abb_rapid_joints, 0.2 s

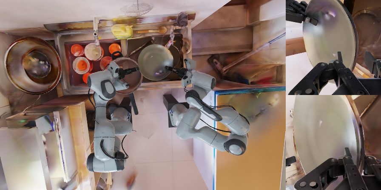R joints 59 -62 -66 -164 -17 153 -147, 414 -140 307, 32 71 -63, -22 -59 -77, 17. L joints -2 -28 0 -146 -57 117 12, 417 86 364, 13 -75 -65, -16 63 -76, 44. Camera 453 31 1525, -18 1 -98, -7 -100 0
T_ROB_R: MoveAbsJ [59.5,-62.3,-65.9,-163.6,-17.4,153.3,-146.6], vmax, fine, tool0;
T_ROB_R: g_MoveTo 16.9;
T_ROB_L: MoveAbsJ [-2.4,-27.9,-0.2,-146.4,-57.3,117.0,12.1], vmax, fine, tool0;
T_ROB_L: g_MoveTo 43.9;

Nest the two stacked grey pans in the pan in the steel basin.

T_ROB_R: g_MoveTo 0.0;
T_ROB_L: MoveAbsJ [-5.2,-22.7,-0.9,-147.7,-63.7,122.3,18.9], vmax, fine, tool0;
T_ROB_L: g_MoveTo 44.3;
